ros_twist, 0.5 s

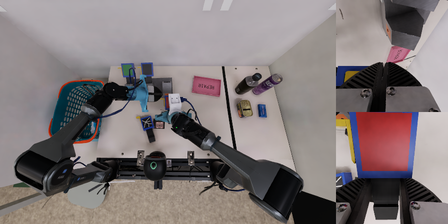R 277 -36 107, 42 17 -89, 10 -99 -13, 36. L 364 27 148, 31 -64 -70, 93 4 38, 0. Camera 111 -27 698, 28 1 -96, 1 -100 -1

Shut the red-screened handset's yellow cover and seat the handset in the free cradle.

right_twist: {linear: {x: 0.000, y: 0.000, z: 0.000}, angular: {x: 0.00, y: 0.00, z: 0.00}}
right_gripper: {position: 0.000}
left_twist: {linear: {x: -0.003, y: 0.001, z: 0.000}, angular: {x: 0.00, y: 0.00, z: 0.00}}
left_gripper: {position: 0.000}
